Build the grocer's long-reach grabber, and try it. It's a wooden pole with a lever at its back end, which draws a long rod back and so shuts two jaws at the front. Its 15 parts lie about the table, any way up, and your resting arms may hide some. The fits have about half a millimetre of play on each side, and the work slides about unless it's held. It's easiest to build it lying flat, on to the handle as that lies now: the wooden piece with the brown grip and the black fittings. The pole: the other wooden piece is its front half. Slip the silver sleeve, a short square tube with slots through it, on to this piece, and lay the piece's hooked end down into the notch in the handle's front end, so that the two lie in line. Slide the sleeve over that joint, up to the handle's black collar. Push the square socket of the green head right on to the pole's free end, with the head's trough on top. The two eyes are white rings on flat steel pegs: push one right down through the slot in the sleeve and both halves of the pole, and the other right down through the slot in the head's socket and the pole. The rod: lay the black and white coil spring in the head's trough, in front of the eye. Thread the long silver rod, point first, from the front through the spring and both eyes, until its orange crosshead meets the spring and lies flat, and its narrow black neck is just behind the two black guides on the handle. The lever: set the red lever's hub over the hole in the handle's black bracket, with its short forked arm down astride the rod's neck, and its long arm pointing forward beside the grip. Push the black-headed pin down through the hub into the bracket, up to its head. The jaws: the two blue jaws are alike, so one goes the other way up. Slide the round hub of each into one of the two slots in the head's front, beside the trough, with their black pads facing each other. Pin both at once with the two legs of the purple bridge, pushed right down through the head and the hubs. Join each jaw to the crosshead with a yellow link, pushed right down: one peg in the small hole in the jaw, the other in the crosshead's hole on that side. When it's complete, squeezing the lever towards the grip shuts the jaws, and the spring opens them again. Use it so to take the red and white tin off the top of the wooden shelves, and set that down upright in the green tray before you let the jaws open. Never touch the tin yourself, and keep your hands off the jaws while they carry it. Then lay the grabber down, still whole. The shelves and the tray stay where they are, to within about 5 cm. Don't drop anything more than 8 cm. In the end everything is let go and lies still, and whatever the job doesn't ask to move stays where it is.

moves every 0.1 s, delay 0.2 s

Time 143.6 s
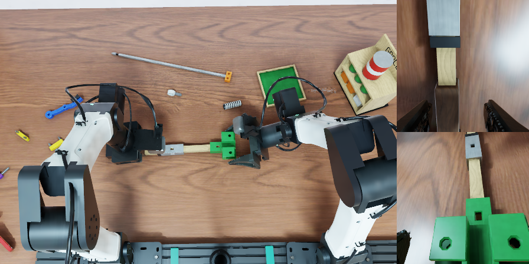C571 R513716314411545492498513599093 L452715311516599497504496400047

R506479515511500502500 L434470476499485534500
R504483514510500501500 L429486471497483538500
R504483514508501501500 L428499464495482539500
R504484514508501501500 L431512460493482538500
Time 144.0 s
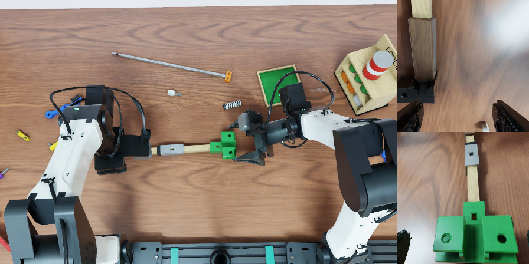C571 R514713315411544493496509600093 L437707302490599494515496401054

R504484514508501501500 L434514464495484536500
R504484514508501501500 L447512475497488528500
R504484514508501501500 L458511482498492521500
R504484514508501501500 L471507491498495514500
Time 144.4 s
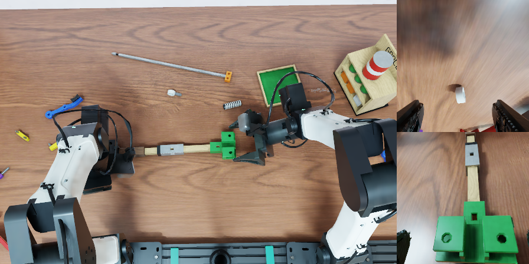C571 R514713315411544492496508600093 L420715290462591483531495405054

R504484514507501501500 L479503492498496509500
R504484514507502501500 L484499496499497507500
R504484514508502501500 L487497497499498505500
R504485513507502501500 L489496498499498505500
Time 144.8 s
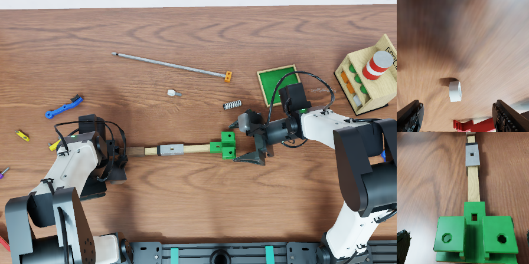C571 R514713315411544492496508600093 L415718288456588482534498406054

R504485513507502500500 L490496498499498505500
R504485513507502500500 L490496498499498504500
R504485513507502500500 L490496498499498504500
R504485513507502500500 L490496498500498504500
R504486513507502500500 L490496498500498504500
R504486513507502500500 L490496498500498504500
R504488511505501500500 L490495499500498504500
R504491511505501500500 L490495499500498504500
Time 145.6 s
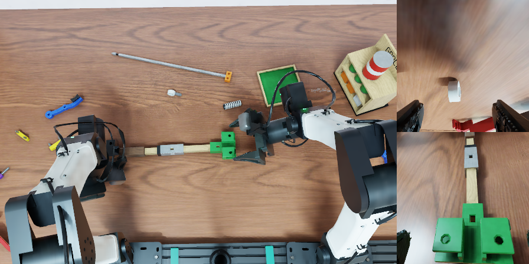C571 R514711316410544494496506600093 L415718288455587481534497406054

R503491511505501500500 L492495500500499504500
R503492509505501500500 L493496500500499504500
R503492509504501500500 L493496500500499503500
R503492508504501500500 L494496500500499503500
